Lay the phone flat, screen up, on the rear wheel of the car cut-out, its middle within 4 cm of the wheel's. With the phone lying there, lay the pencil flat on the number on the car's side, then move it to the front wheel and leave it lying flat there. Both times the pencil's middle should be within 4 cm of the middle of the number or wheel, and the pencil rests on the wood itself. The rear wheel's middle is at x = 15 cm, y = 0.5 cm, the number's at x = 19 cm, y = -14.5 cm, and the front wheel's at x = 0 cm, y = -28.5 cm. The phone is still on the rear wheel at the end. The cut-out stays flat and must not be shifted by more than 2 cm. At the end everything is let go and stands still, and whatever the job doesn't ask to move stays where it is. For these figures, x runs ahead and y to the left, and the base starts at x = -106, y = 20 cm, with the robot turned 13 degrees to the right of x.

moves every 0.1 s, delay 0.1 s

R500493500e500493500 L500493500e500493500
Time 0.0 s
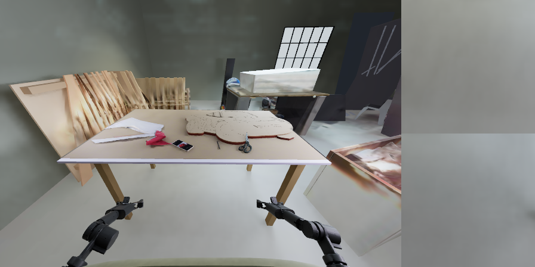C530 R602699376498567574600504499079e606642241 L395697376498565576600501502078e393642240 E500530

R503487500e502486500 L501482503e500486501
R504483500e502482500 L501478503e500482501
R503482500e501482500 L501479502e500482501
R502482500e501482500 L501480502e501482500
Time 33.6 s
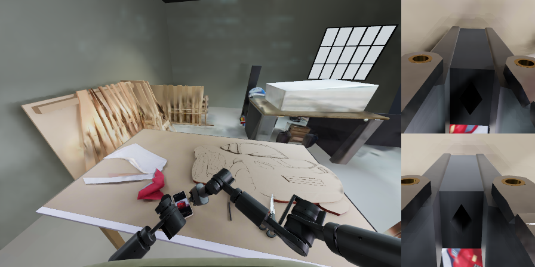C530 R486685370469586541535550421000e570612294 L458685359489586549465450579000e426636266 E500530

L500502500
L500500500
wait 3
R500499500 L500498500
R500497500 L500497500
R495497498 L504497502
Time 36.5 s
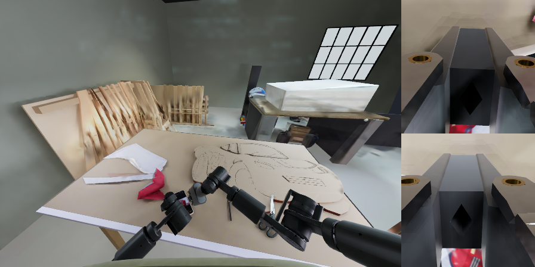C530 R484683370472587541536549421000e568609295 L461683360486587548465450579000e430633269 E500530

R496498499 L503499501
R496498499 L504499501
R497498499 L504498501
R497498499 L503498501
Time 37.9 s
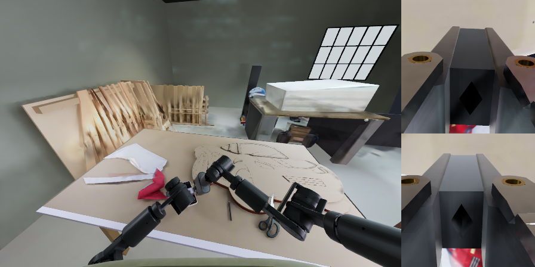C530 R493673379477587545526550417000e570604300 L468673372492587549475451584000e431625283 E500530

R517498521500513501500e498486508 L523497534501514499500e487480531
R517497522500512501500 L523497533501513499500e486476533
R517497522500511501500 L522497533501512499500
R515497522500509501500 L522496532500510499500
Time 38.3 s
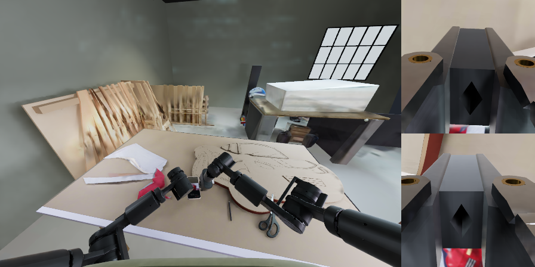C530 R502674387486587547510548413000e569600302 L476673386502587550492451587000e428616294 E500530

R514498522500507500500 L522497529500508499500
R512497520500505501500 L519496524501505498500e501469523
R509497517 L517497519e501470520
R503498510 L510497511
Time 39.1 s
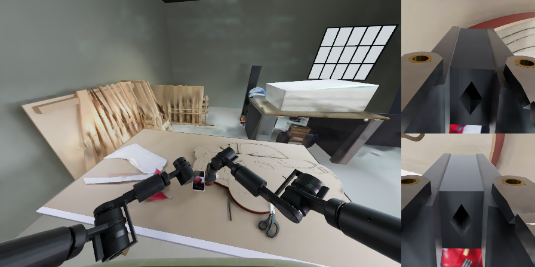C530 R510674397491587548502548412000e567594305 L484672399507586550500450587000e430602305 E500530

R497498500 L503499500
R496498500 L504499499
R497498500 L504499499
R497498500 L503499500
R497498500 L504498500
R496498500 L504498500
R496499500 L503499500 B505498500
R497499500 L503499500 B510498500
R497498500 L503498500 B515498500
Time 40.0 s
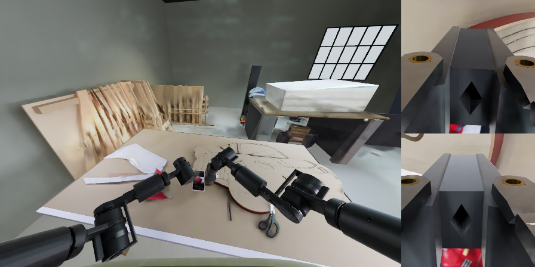C530 R510674397491587548502548412000e567594306 L484672399507586550500450587000e430602305 E500530

R497498500 L504498500 B518498500
R497498501 L504499499 B519498500
R496498500 L504499499 B519498499
R496498500 L503499500 B519499500
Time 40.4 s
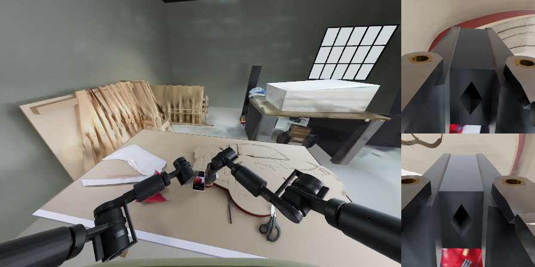C530 R510674397491587548502548412000e567594305 L484672399507586550500450587000e430602305 E500530

R497498500 L503498500 B519499500
R497498500 L504498500 B519500500
R496498500 L503499500 B519500499
R496498500 L503499500 B519500499
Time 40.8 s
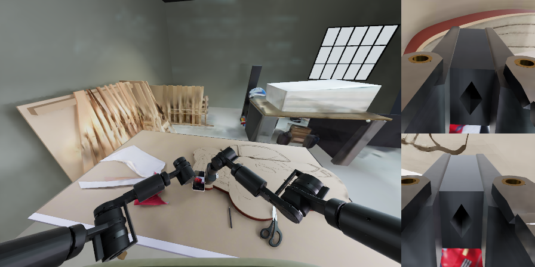C530 R510674397491587548502548412000e567594305 L484672399507586550500450587000e430602305 E500530

R497498500 L504499500 B518500500
R497498501 L504499499 B518500500
R497498500 L503498499 B518500500
R497498500 L503498500 B519500500
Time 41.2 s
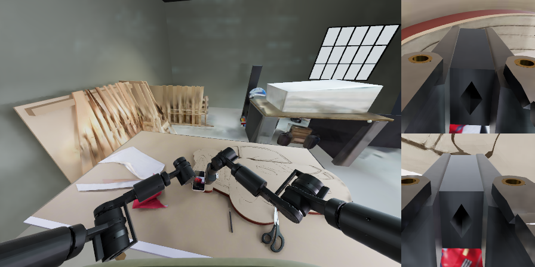C530 R510674397491587548502548412000e567594305 L484672399507586550500450587000e430602305 E500530

R496498500 L504499500 B519499500
R496498500 L504499500 B519499499
R497498500 L503499500 B519499499
R497498500 L503498500 B519500500
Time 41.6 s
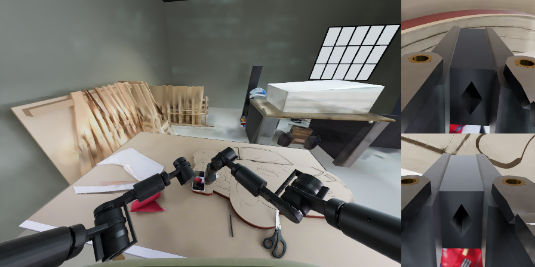C530 R510674397491587548502548412000e567594305 L484672399507586550500450587000e430602305 E500530

R497498501 L504498499 B519500500
R497499500 L503499500 B519500500
R496498500 L503499500 B519500500
R496498500 L504498500 B519500499
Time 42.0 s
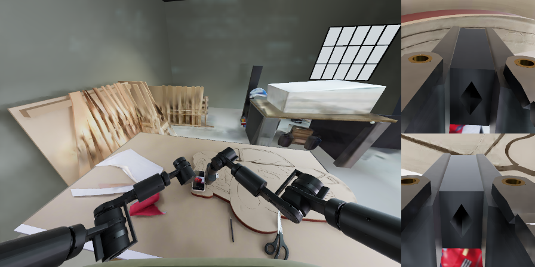C530 R510674397491587548502548412000e567594305 L484672399507586550500450587000e430602305 E500530

R497498500 L503499500 B519500499
R497498500 L503499499 B519500500
R497498501 L504499499 B519500500
R497498500 L503498500 B519500500
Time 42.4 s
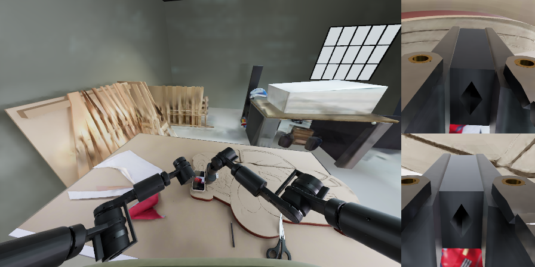C530 R510674397491587548502548412000e567594305 L484672399507586550500450587000e430602305 E500530

R497498500 L503498500 B519500500
R496498500 L504499500 B518500499
R497499500 L504499500 B518499499
R497499500 L503499500 B518499500
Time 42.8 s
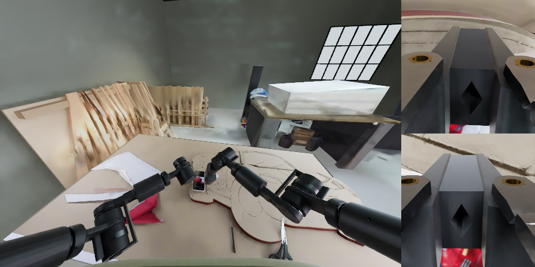C530 R510674397491587548502548412000e567594305 L484672399507586550500450587000e430602305 E500530

R497498500 L503499499 B514500500
R496498501 L503498499 B509500500
R497498500 L504498500
R497498500 L504499500
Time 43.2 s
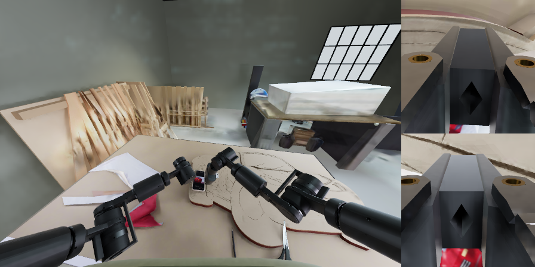C530 R510674397491587548502548412000e567594305 L484672400507586550500450587000e430602305 E500530

R497498500 L503499500
R497498500 L503499500
R496498500 L504498500
R496498500 L504498500
R497498500 L503499499
R497498500 L503499499
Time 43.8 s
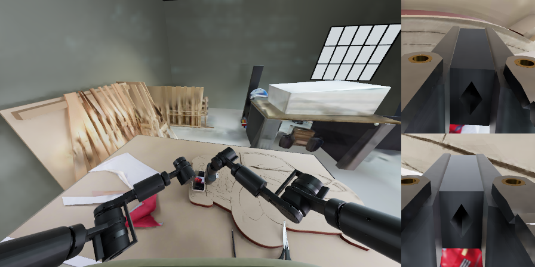C530 R510674397491587548502548412000e567594305 L484672400507586550500450587000e430602305 E500530

R497498501 L504498500
R497499501 L504498500
R496498500 L503499500
R496498500 L503499500
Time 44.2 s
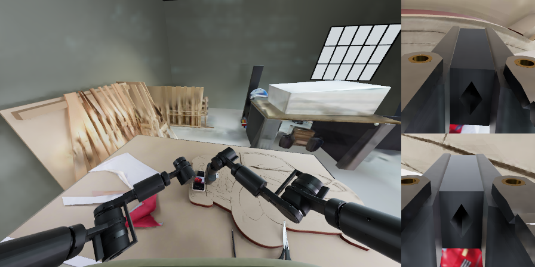C530 R510674397491587548502548412000e567594305 L484672400507586550500450587000e430602305 E500530

R497498500 L503499500
R498501500 L504502500
R498505501 L506505500
R499506501 L506507500
R499507501 L505507501e500494504
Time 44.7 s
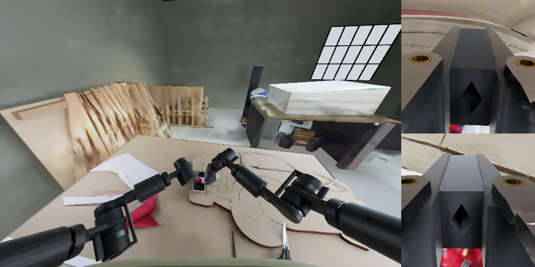C530 R510676398491587548502548412000e567594305 L485674400507586550500450587000e430602305 E500530

R498506501 L505506501e499494504
R497505501 L504506500
R496504500 L503504500
R496503500 L503503499
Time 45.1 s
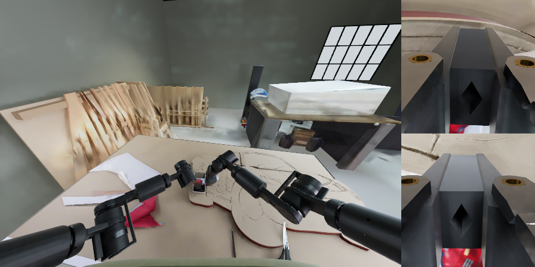C530 R511679398491587548502548412000e567594305 L485677400507586550500450587000e430601306 E500530

R501501500 L499502500
R506500500 L495501500
R509498500 L492498500
R511496500 L489496500
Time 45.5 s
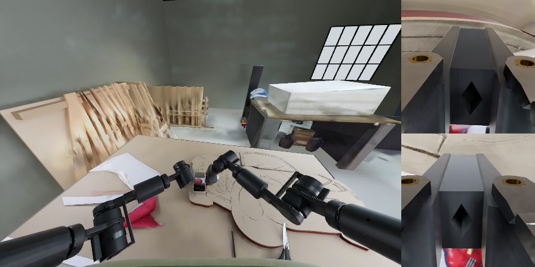C530 R511678399489587549501549413000e569596305 L485677400509586550499450586000e428602305 E500530

R508497500 L493497500
R504500500 L497500499
hold
hold
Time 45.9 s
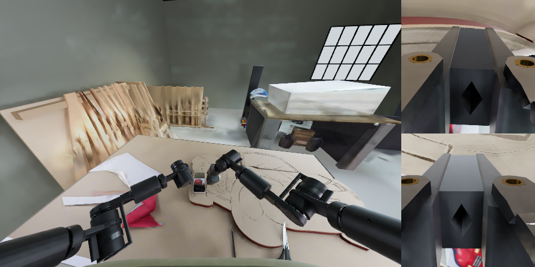C530 R513676399488586549501549413000e572598305 L484676400510586550499449586000e426604305 E500530

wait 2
R506487499500494495500 L497492500
R513474498501488491500 L494485500
R517477482501484489500 L491481500500500500514
R519485466500481488500 L489479499500500500509
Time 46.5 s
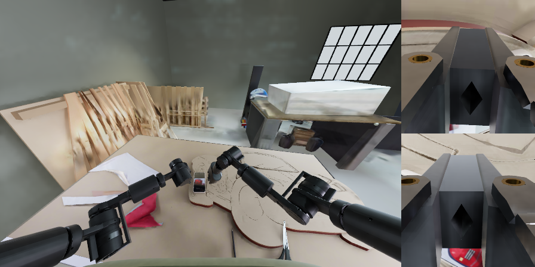C530 R516670397490587548516549414000e576598306 L482672399510586550499450586000e424604306 E500530

R518496455500480486514 L486480494500500501528
R517502451500479485514 L484482488500500501520
R514505449500478485529 L483486484500500500536
R514505450500478485519 L482490482499500500524
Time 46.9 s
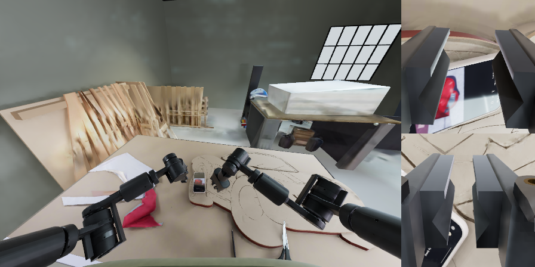C530 R522668378493588546551543425014e589604305 L476664396510586551500449586029e418606306 E500530

R514504450500478485527e519513492 L481493481499500500537
R514504450500478486518e516513491 L482494480500500500524
R514505449500479486517 L482495479500500500524
R514504449501479485508 L482495479500500500511
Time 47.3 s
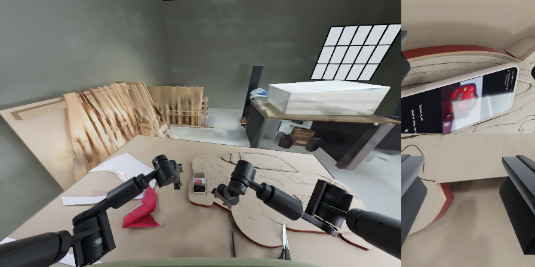C530 R528669357497589545580529448043e597609303 L469660388510586550500450587068e410612303 E500530

R513504450501478485505 L482495479500500500507e491516486
R513505450500478485500 L482495479e494517485
R513507453500479486500 L483495480
R513509456500479487500 L484494481
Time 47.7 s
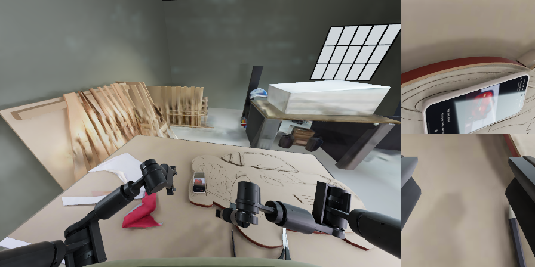C530 R534672335502589546597510477048e600610302 L462658379511586550500450586076e405618298 E500530

R512513461500488492500e503510491 L485495483
R511515465500496497500e503514488 L487496485
R506509480 L492498491e501507493
R501502495 L498500497e505504495
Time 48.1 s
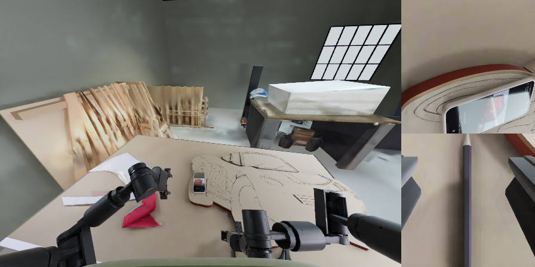C530 R539677320504589546600500493048e602613299 L456656373510586550500450586076e401621295 E500530

hold
hold
hold
R501504500500501500471
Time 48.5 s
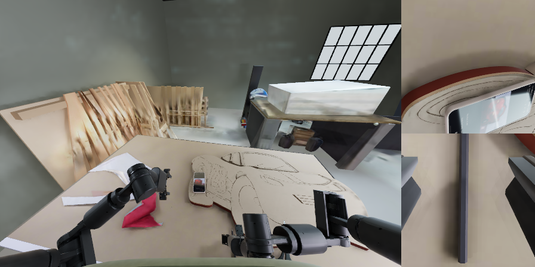C530 R539678318504589546600500493048e602614298 L456656372510586550500450587076e402622294 E500530

R501509500500501501471
R500511500500501501480
R501513500
R500511500500500500506
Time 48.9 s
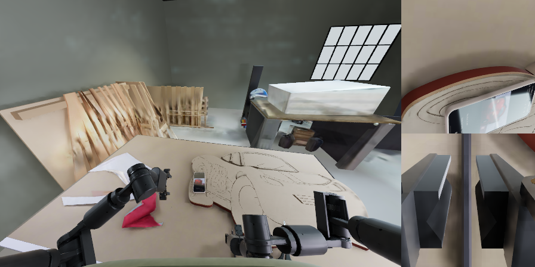C530 R539681320503588547600501492016e603614298 L456656372510586550500450587076e402622294 E500530

R501508500e501496503
R500506500e500495505
R500505500
R500503500
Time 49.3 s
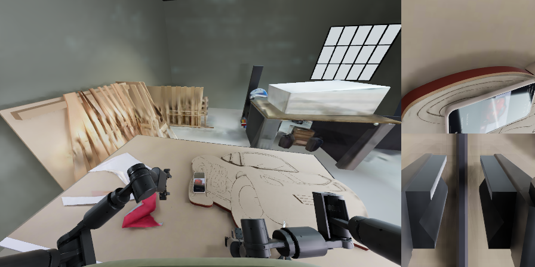C530 R539685319503589546600500492019e603615298 L456656372510586550500450587076e402622294 E500530

R500502500
hold
hold
hold
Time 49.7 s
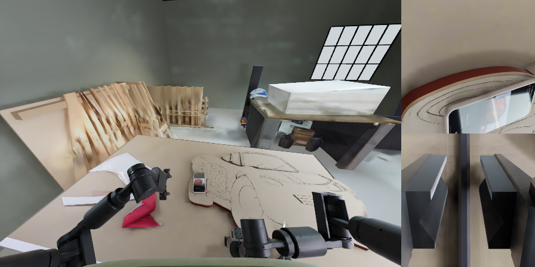C530 R539685319503589546600501492019e603615298 L456656372510586550500450587076e402622294 E500530

hold
R500501500
hold
R500502500
R500502500
R500502500
R500502500e499495505
R500502500e499494505
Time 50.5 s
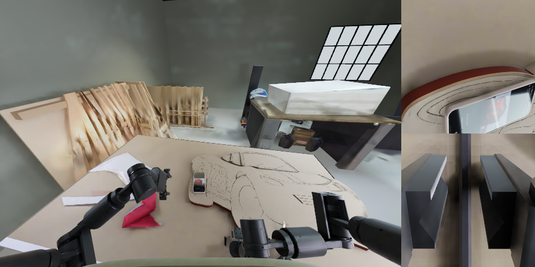C530 R539686320503588547600501492019e603614298 L456656372510586550500450587076e402622294 E500530

R500500500
R500500500
R500500500
R500499499
R500498499
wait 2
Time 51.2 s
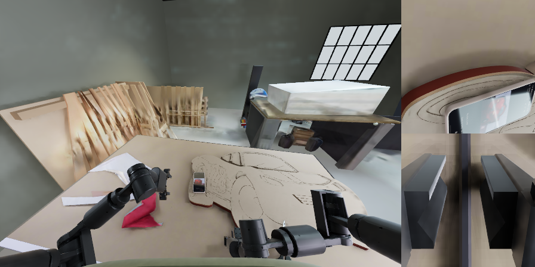C530 R539686320503588547600501492019e603613299 L456656372510586550500450587076e402622294 E500530

hold
hold
R501500500500500500480
R500500500500500500480
R499499500500500500490
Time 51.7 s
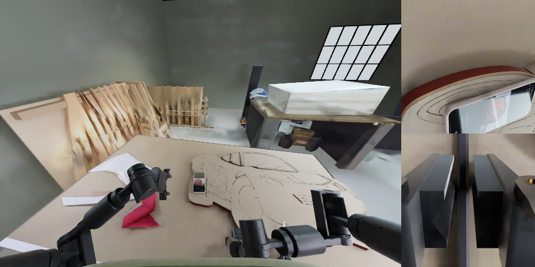C530 R539686319503588547600501492008e603613299 L456656372510586550500450587076e402622294 E500530

R500499500500500500495
R500500500500500500495
R501500500500500500495
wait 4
R500485500
R500469501
R499461512500499500495
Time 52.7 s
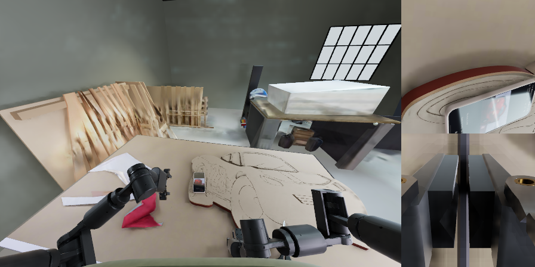C530 R540683318504589546600500492005e603612300 L456656372510586550500450587076e402622294 E500530

R498461522
R498477541501495500495
R498493555501491500495
R500499560500492500495
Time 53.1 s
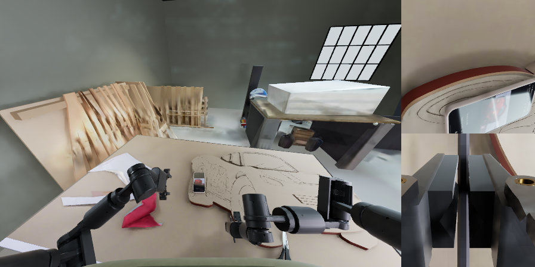C530 R538671331501589546600500499005e605604306 L456656372510586550500450587076e402622294 E500530

R499500560500492501495
R498500560500492501495
R499500559500492500495
R498500559500492500495
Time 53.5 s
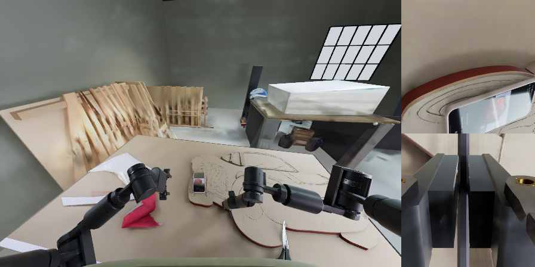C530 R537672356494589545599500512005e611597309 L456656372510586550500450587076e402622294 E500530

R498500559500492501495e496497502
R497500558500491501495e491499502
R497500558500492501495
R497500557500492501495
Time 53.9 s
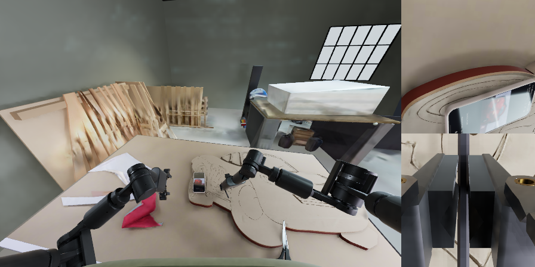C530 R537672381488589545597500526005e609594311 L456656372510586550500450587076e402622294 E500530

R496500557500492501495
R496502549500496501495
R495504541
R496511528
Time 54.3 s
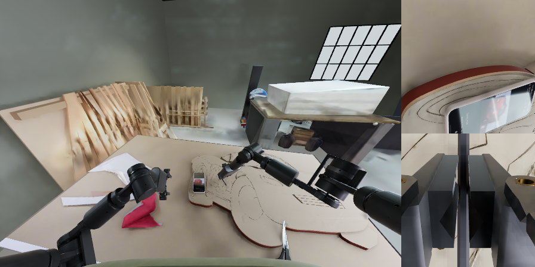C530 R536674404484589543594500535005e597589313 L456656372510586550500450587076e402622294 E500530

R496514518
R498512508
R497507501
R499504500
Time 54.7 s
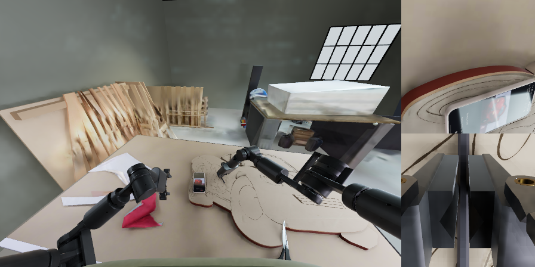C530 R535679410484589543594501534005e585586314 L456656372510586550500450587076e402622294 E500530

R500503500
R500502500
R500502500
hold
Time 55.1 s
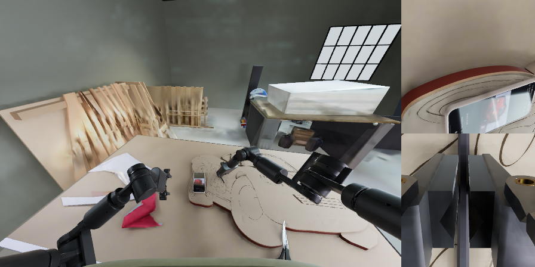C530 R535679411483588544594501534005e584585314 L456656372510586550500450587076e402622294 E500530

hold
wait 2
R500499500500499499517
R500498500500500500517
R500491500500500500528
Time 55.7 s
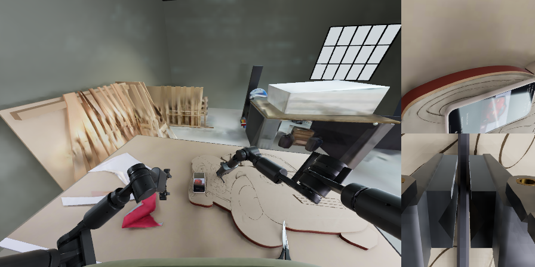C530 R534679411483588544594500535012e584585314 L456656372510586550500450587076e402622294 E500530

R499484500500499500517
R501480500500500500525
R501478500500500500518
R501487501500500499512
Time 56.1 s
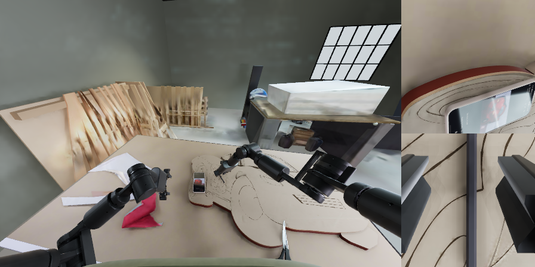C530 R534673410483589543594501535042e586585314 L456656372510586550500450587076e402622294 E500530

R501496501
hold
hold
hold
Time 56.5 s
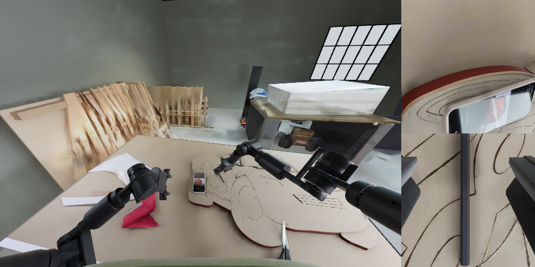C530 R535671411484589543594500534049e587584315 L456656372510586550500450587076e402622294 E500530

R500505500501500500471
R501510500501500500471
R501512501500500500480
R501514500
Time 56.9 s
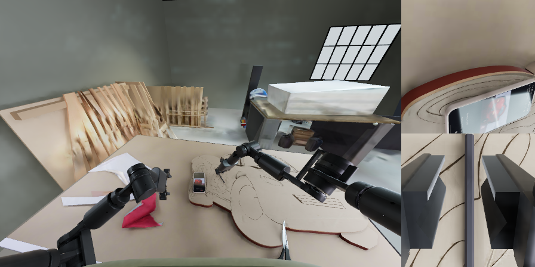C530 R535673411484588545594500534017e587585314 L456656372510586550500450587076e402622294 E500530

R499511500500500501505
R500510500
R500507500
R500505500
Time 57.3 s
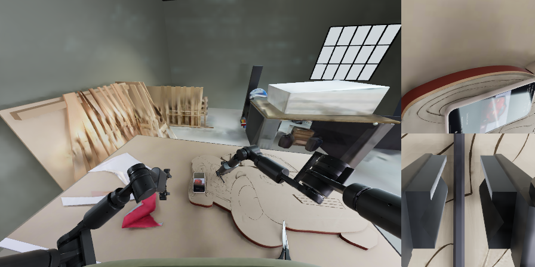C530 R535677411483588544594500534019e585586314 L456656372510586550500450587076e402622294 E500530

R499503500
R500503500
hold
hold
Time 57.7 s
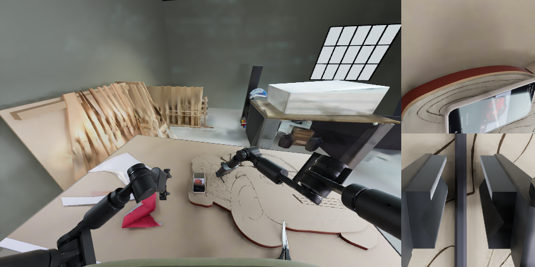C530 R535679411483588544594501534019e584586314 L456656372510586550500450587076e402622294 E500530

hold
hold
R500499500500500500481
R500499500500500500481
R500500500500500500490
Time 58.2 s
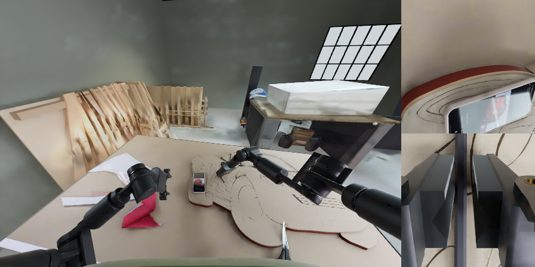C530 R535679411483588544594501534008e584586314 L456656372510586550500450587076e402622294 E500530

R500500500500500500495
R500500500500500500495
R500500500500500500495
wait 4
R504487495
R508475490
R521482478500501499495
